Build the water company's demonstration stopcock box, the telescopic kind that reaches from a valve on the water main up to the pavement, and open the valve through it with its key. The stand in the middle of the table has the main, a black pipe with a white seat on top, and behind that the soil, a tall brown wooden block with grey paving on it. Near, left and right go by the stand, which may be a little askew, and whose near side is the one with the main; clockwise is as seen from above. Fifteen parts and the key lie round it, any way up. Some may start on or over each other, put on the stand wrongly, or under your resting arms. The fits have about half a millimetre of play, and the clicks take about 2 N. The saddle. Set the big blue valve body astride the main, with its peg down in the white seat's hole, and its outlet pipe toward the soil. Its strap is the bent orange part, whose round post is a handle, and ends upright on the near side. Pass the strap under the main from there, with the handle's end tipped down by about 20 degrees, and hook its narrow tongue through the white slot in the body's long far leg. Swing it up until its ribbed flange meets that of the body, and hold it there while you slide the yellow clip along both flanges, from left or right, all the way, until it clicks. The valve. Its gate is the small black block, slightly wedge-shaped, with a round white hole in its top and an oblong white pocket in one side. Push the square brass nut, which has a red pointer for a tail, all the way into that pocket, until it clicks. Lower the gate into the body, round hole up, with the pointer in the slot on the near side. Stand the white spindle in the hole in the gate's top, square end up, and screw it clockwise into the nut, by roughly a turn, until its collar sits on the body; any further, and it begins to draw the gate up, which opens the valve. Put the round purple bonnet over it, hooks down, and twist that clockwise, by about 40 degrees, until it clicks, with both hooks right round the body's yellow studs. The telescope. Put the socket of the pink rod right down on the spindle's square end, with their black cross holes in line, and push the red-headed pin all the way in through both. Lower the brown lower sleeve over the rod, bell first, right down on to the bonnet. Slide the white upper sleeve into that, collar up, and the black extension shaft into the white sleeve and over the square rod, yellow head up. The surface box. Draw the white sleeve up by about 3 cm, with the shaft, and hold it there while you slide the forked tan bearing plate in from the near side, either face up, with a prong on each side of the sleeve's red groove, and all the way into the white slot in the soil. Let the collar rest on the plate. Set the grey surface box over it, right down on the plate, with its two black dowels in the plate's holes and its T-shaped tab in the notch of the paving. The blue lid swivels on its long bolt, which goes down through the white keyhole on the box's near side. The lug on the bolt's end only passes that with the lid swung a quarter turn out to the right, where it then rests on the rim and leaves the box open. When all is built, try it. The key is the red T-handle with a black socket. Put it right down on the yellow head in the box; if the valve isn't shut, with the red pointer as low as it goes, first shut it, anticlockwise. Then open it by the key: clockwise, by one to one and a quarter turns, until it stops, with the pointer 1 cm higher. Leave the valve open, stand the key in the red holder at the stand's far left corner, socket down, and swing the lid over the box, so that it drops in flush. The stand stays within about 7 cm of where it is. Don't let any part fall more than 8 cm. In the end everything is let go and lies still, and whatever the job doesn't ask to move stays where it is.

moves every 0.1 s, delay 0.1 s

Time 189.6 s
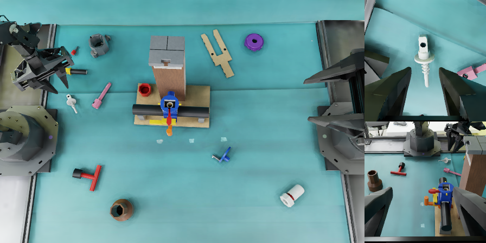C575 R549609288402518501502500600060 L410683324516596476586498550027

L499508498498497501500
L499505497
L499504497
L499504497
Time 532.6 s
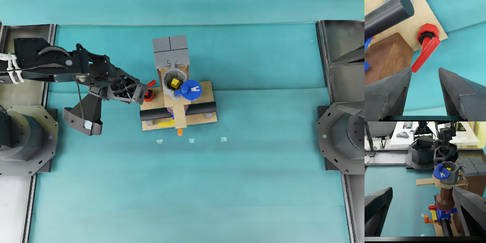C575 R553595289401514500500501600060 L463661312518597515407512535027

L508460484492461493505
L511460485491461493500
L513460486491460493500
L517460486491460493500
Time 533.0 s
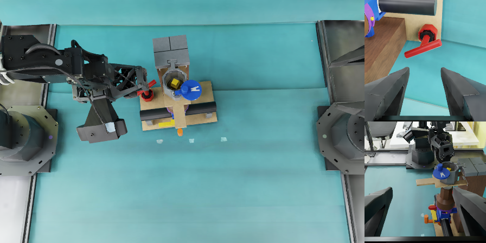C575 R553595289401514500500501600060 L465649307516598514403519482031

L520463486491460493500
L523464488491460493500
L526463489491460493500
L529462490490461493500
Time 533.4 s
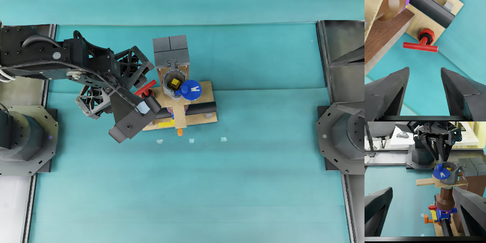C575 R553595289401514500500501600060 L472638303516598513428521434031

L532462491490460493500
L535462493490460493500
L537462493491461493500
L539462494491461493500
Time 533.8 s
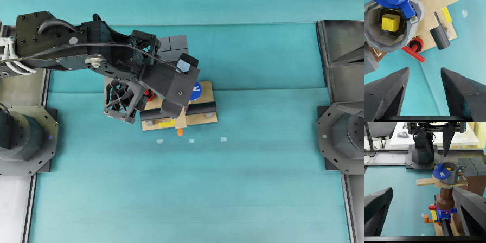C575 R553595289401514500500501600060 L483627300516598510473514405031

L541463495491462493500
L532476498494473494500
L523488500496484495500
L513493500498493496500
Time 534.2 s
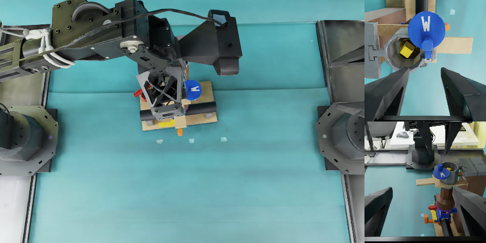C575 R553595289401514500500501600060 L495619299517598508515506401031

L506492500500497497500
L502490500500499497500
L501491500
L501491500
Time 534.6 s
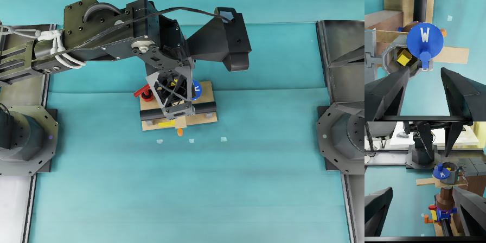C575 R553595289401514500500501600060 L497620299517598508519504402031

L500491500
L500492500
L500494500
L500495500
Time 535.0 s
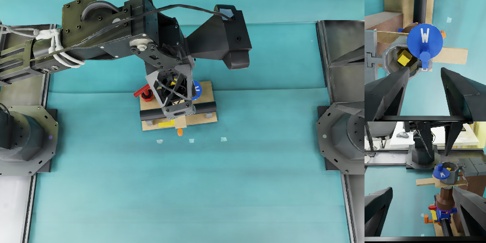C575 R553595289401514500500501600060 L498619299519598508520504402031

L499497500
L499497501
L499498500
L499498500
L499498500
L499497500
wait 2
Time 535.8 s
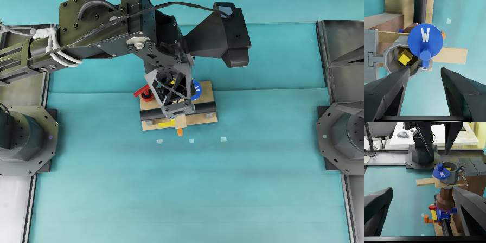C575 R553595289401514500500501600060 L498618299520598508520504402031

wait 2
L500507501
L500513502
L501517504501499500500
L502518506
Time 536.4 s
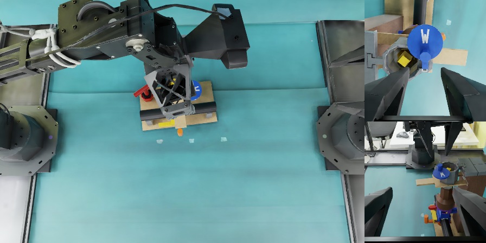C575 R553595289401514500500501600060 L498619299521597508520504402031

L501517506
L501515505
L500512505
L500510504500498501500
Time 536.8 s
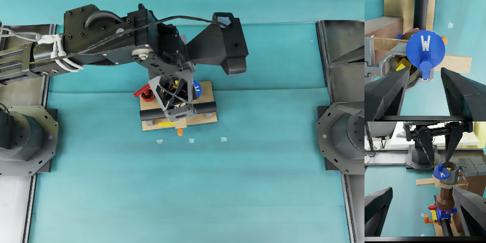C575 R553595289401514500500501600060 L499624299521597509520505402031

L501507502
L502506499500500501500
L502506499
L501506499
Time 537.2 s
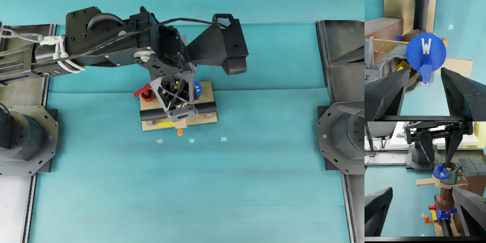C575 R553595289401514500500501600060 L499625300521597509521505402031

L501506500
L501507500
L500506500
L501506500
L500505500
L500505500
L500505500
L501503500
L501503499
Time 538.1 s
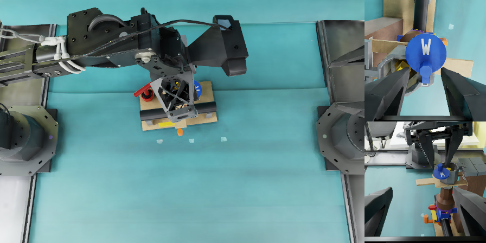C575 R553595289401514500500501600060 L499626300521597509521505402031

L501503500
hold
hold
hold
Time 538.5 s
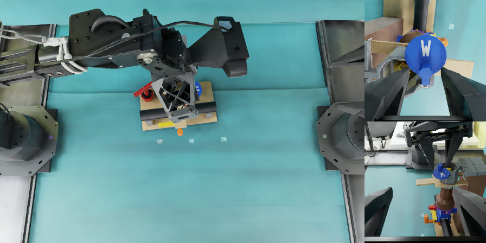C575 R553595289401514500500501600060 L499626300520597509521505402031

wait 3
L500499500500500500469
L500499500500500500468
L500499500500500500482
L500500500500500500490
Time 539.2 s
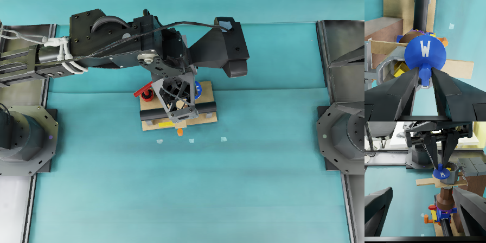C575 R553595289401514500500501600060 L499627300520598509521505402011

L500500500500500500490
L500499500500500500490
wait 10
L499500501500493499490
L499500502500486499490
L498499504500481499490
L498499503500481498490
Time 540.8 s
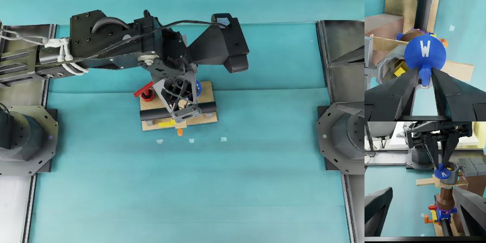C575 R553595289401514500500501600060 L499626300520597511531505405011

L499500503500481498490
L498500503500481498490
L498500503500481499490
L497500503500480499490
